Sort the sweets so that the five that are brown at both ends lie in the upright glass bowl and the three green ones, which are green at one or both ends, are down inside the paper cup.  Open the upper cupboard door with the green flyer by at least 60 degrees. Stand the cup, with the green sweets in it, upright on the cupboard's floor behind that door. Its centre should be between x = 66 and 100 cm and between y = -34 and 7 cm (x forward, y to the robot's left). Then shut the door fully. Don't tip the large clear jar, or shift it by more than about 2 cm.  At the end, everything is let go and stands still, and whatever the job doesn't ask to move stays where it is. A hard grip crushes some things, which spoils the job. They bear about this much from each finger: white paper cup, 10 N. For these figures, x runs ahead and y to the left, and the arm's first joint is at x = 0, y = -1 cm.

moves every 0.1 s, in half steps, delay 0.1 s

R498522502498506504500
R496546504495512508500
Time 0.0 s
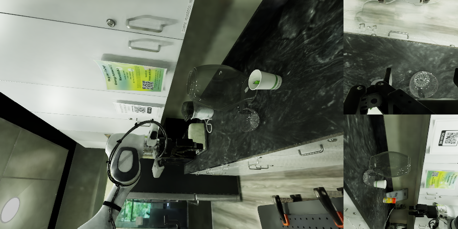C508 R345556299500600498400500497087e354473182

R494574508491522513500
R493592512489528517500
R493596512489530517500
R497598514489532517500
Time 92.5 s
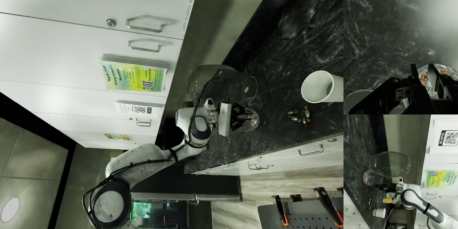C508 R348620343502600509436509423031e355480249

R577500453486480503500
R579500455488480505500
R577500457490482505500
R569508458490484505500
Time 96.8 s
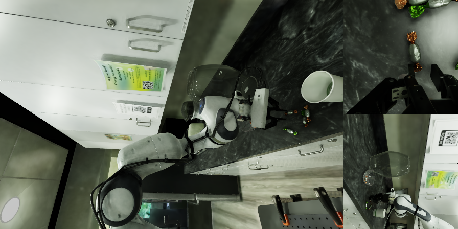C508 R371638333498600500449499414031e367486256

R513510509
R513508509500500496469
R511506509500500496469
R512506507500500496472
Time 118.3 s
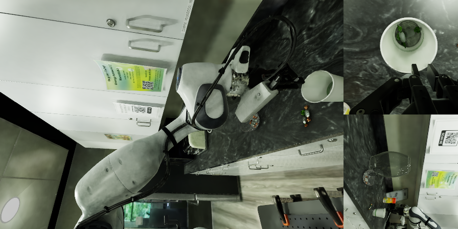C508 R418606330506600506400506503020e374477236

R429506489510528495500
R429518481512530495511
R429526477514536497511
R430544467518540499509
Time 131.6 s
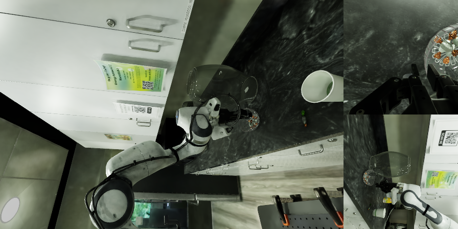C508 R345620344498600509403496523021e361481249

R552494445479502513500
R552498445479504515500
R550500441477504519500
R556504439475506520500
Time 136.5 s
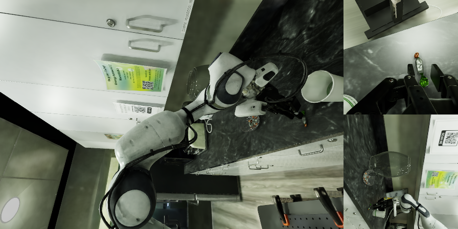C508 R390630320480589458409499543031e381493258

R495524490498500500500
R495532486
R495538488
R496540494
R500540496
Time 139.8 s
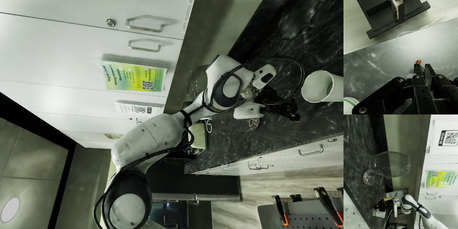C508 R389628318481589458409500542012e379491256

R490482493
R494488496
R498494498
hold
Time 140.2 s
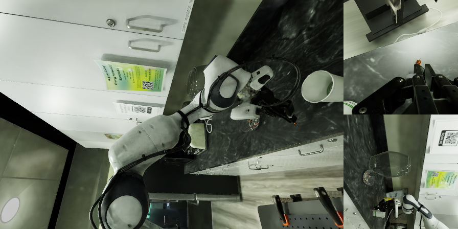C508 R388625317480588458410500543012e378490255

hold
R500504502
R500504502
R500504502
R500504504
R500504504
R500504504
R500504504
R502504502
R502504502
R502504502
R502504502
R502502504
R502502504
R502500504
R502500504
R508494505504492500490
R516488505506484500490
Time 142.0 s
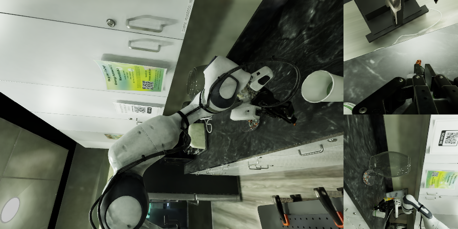C508 R388626317480588457409500542012e378490255

R526478506512472501490
R536466502516462499490
R544456499518454497490
R547450493518450497490
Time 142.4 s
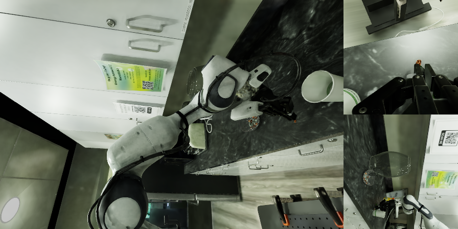C508 R392623319484591461404495529012e378488253

R545448487520446497490
R543448485520446497490
R543448481520444495490
R541450481520444495490
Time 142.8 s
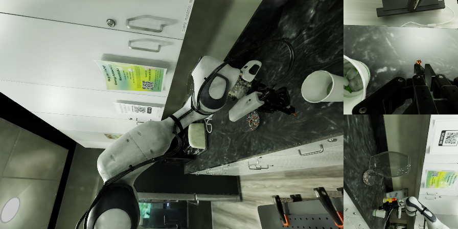C508 R398617321492594468400492503012e376484248

R541450481520444495490
R541450481520446495490
R545450481520446495490
R551452481520444495490
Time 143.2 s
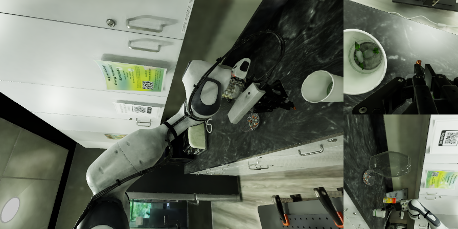C508 R404611322498597478403493476012e374480242

R567462482516450495490
R581470483514456495490
R587480486512462495490
R591502490510466495490
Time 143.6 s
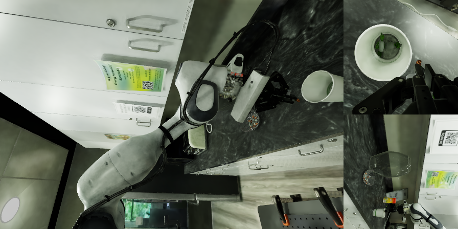C508 R415607322502599486411495455012e373478238

R587518492508472495490
R572526495506478494490
R546540497504484496490
R526544500502488496490
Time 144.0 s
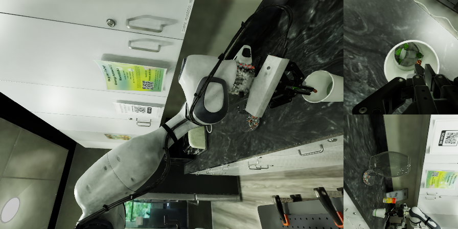C508 R425609320504600491416498446012e376479238

R514544503500492496490
R510538501498494496490
R510530501498494496490
R510522501500496496490
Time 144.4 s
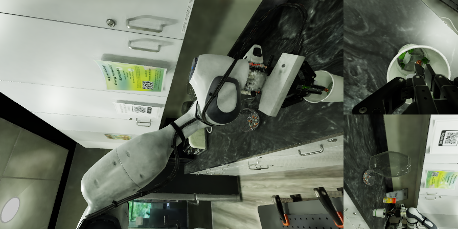C508 R426616320503600491417498444012e379481240

R512518501500496494490
R512518501500496494490
R510520499498498494490
R508520499
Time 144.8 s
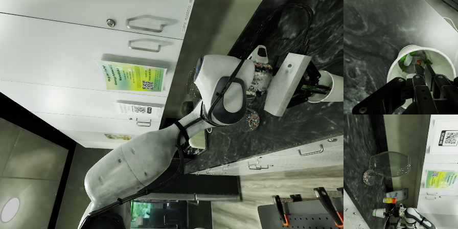C508 R426618321503600492417498444012e381482241

R508514501
R508508501
R508502503
R508498503500500494490
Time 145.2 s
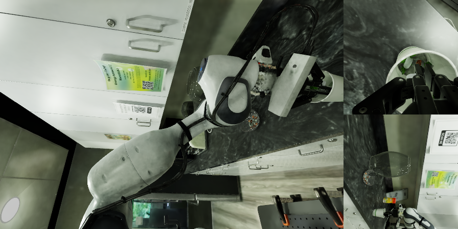C508 R426620320503600492418498444012e382483242

R508498503500500494490
R508498503498500494490
R506498500
hold
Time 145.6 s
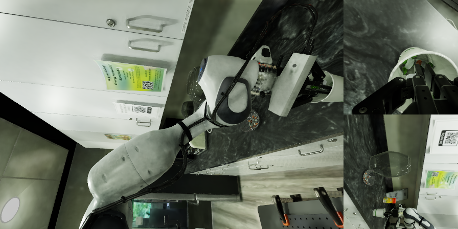C508 R427620320505600491418499443012e381483242

R502498502500500498514
R502498500500500500509
R502498500500500500509
hold
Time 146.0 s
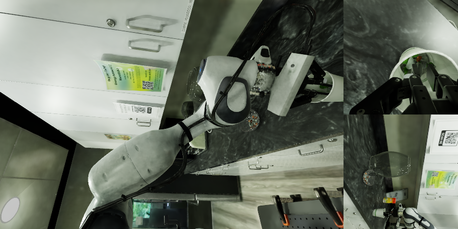C508 R427620321506599491418500443020e381483243

hold
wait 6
R498478498
R498456498
R496416498
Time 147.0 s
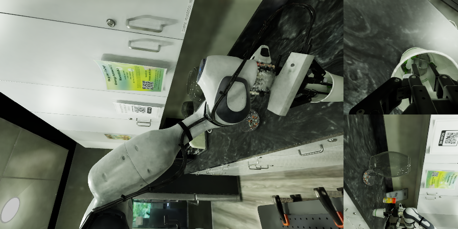C508 R428619321506599492418500443020e380482241

R492382495498498500500
R482382501495486490510
R470396504491472481510
R462426506486462475508
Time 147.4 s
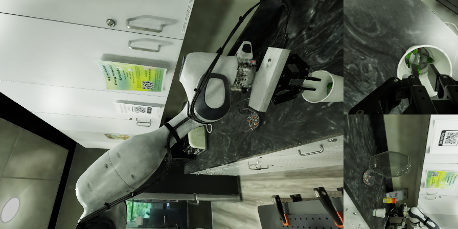C508 R429604323512599491420504440031e375478238

R460452503482458471500
R462468502482460469500
R466474498482462467500
R466472496482462467500
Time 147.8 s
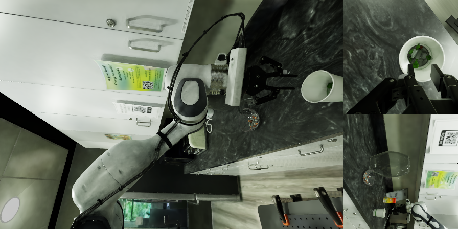C508 R424597326531594487437511423031e369476236

R466470496482462465500
R466466496484462465500
R466466496484462465500
R468466496484462465500
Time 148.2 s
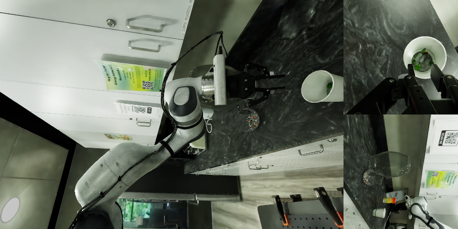C508 R420593329551585489457514411031e365475236

R468466496484464465500
R466462498484462465500
R462456500484462467500
R456444501484460467500
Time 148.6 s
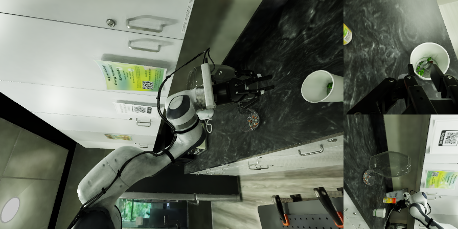C508 R416587332567574495479513403031e361474235

R452434503484460467500
R443414506484456469500
R437400510484454471500
R431380512484454475500
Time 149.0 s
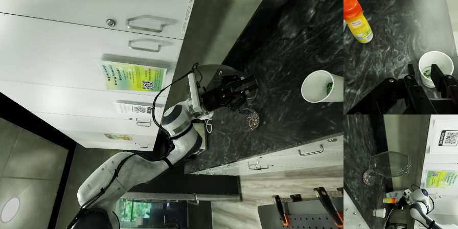C508 R408577338578562507502510400031e356472231

R427368513483456477500
R425362513485460481500
R425362511487464485500
R427364511489468491500
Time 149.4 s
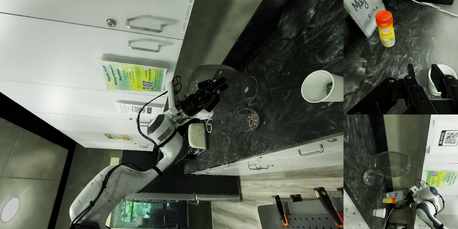C508 R397556344581554522524504403031e350470221

R425366513488472497500
R425368519490476503500
R424368523490476505500
R428370525490476507500
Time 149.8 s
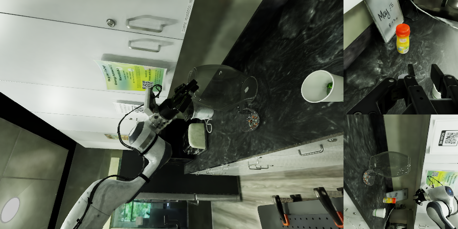C508 R386534348578553533537503407031e346469211

R432370526490476507500
R444366524488470505500
R456364523488466505500
R483362521490458505500
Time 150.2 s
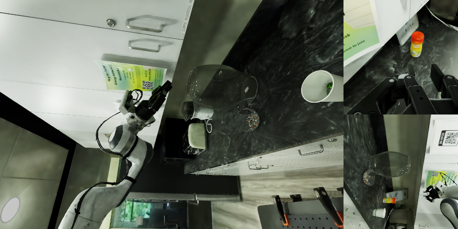C508 R377512352572555542549502413031e344469205

R503360520492452505500
R531368514494446506500
R550378507494442504500
R566394500496440502500
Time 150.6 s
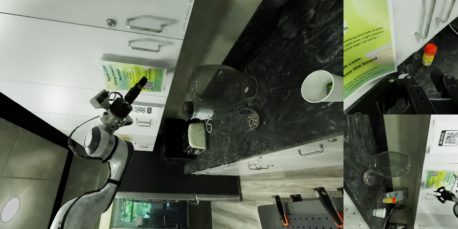C508 R381489355560557557569501427031e347469199

R576406497496438500500
R572428497496444498500
R564442498498450498500
R532468502498466498500
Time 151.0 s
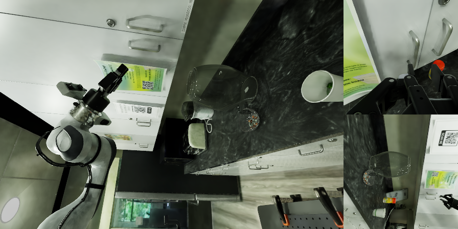C508 R395475353543557570585500447031e352470194

R505486508498478500500
R485498511498486500500
R481502513498488500500
R485502511500490502500
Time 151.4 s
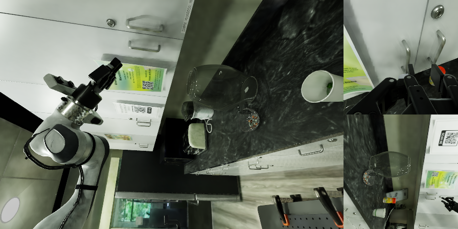C508 R397473352539557572588499453031e354470193

R489502509500492502500
R495502508
R498504506
R500504506
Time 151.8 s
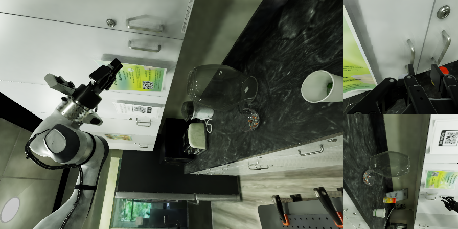C508 R396473353536557574590500456031e355470193

R500504504
hold
hold
hold
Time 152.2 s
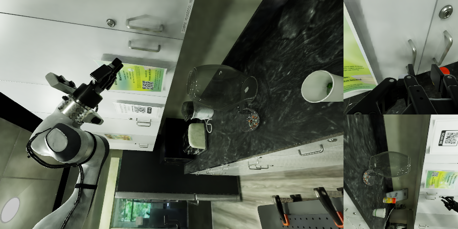C508 R396474354536557574590500456031e355470194

hold
R505512516
R512524537
R517536551
R519538555
R519534553
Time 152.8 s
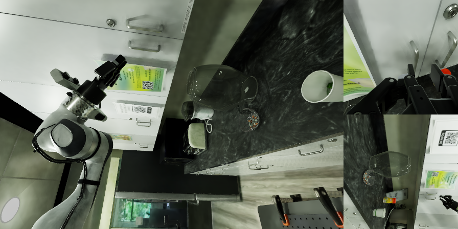C508 R397478359536557574590500457031e356470197

R515522545e517498541
R514514535e518498533
R512508529
R513504521
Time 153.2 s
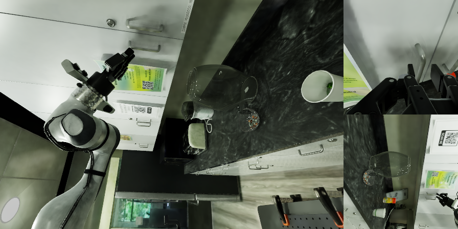C508 R399483364534558574591501458031e357469203

R511500517
R511500515
R511502517
R513504517
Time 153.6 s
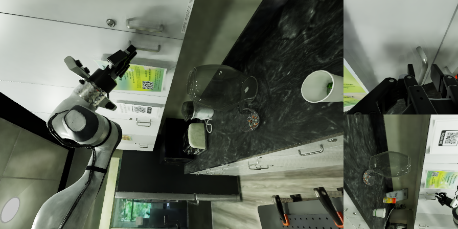C508 R400484366534558574591501458031e358469205

R511504515
R509500511e511500511
R506496506e512500507
R504494504
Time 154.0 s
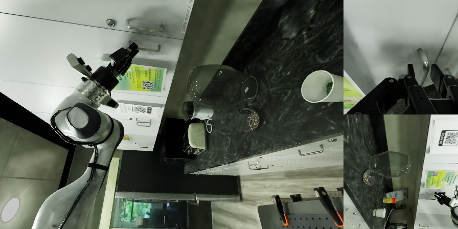C508 R401485368534558574591500458031e358469206

R504494502502506498500
R504494500500506498500
R504496500
R504498500
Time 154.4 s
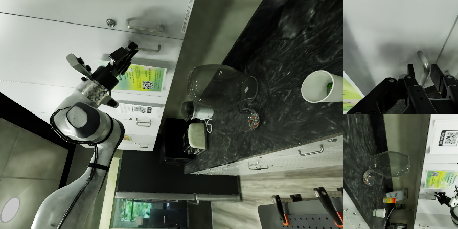C508 R401484368535557574590500457031e359469206

hold
hold
hold
R500502498500502502469
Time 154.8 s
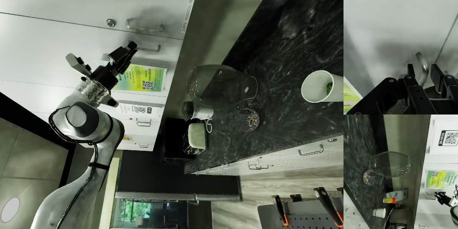C508 R401484369536557574590499456031e359469207

R500500498500500500469
R500500498500500500471
R498500498500500500481
R496500500500500500489
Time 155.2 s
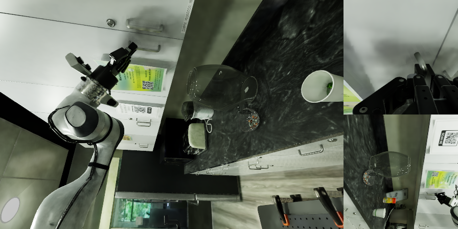C508 R402484368537557573590499456011e359469207

R496500500500500500489
R496500500500500502489
R496500500
R496500500
R496500500
R496500500
R493502484500502502490
R488502467500506502490
R482502441500512502490
R477502418502514502490
R468502400502516500490
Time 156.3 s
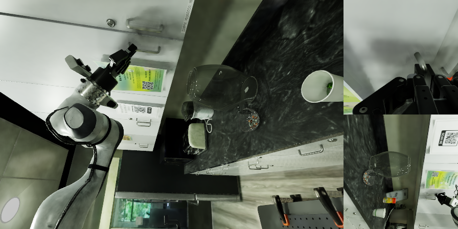C508 R401484365540558571587499451011e359469203

R461502387502516500490
R461502393504514500490
R455502393504512498490
R449500395504514498490
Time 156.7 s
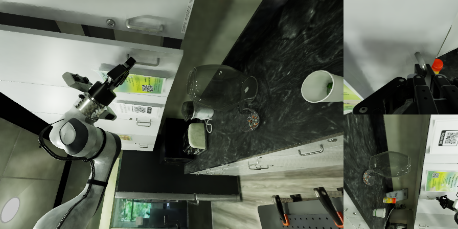C508 R398484352547559566582500442010e357470193

R445500394504514498490
R453500417504510496490
R449500421506508496490
R445500420506510496490
